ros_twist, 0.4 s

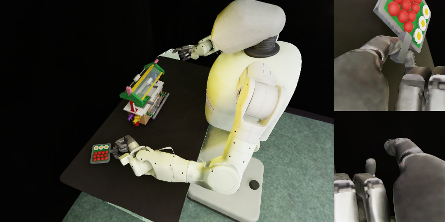R 488 -404 183, 84 54 -5, -32 58 75, 26, tips -32 -79 199, -28 -110 198, -15 -76 100, 4 -80 92, 22 -87 79. L 535 389 68, 85 35 -38, 42 -90 10, 12, tips -30 94 190, -30 113 190, -12 79 98, 5 80 91, 24 86 80. Camera 148 690 863, 22 -61 -76, -94 -34 0

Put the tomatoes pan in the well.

right_twist: {linear: {x: 0.000, y: 0.000, z: 0.000}, angular: {x: 0.00, y: 0.00, z: 0.00}}
right_gripper: {position: 0.028}
right_thumb: {thumb_x: 0.000, thumb_y: 0.000, thumb_z: 0.000}
right_index: {index_x: 0.000, index_y: 0.000, index_z: 0.000}
right_middle: {middle_x: 0.000, middle_y: 0.000, middle_z: 0.000}
right_ring: {ring_x: 0.000, ring_y: 0.000, ring_z: 0.000}
right_little: {little_x: 0.000, little_y: 0.000, little_z: 0.000}
left_twist: {linear: {x: -0.042, y: -0.036, z: 0.019}, angular: {x: 0.01, y: -0.05, z: -0.07}}
left_gripper: {position: 0.000}
left_thumb: {thumb_x: 0.000, thumb_y: 0.000, thumb_z: 0.000}
left_index: {index_x: 0.000, index_y: 0.000, index_z: 0.000}
left_middle: {middle_x: 0.000, middle_y: 0.000, middle_z: 0.000}
left_ring: {ring_x: 0.000, ring_y: 0.000, ring_z: 0.000}
left_little: {little_x: 0.000, little_y: 0.000, little_z: 0.000}
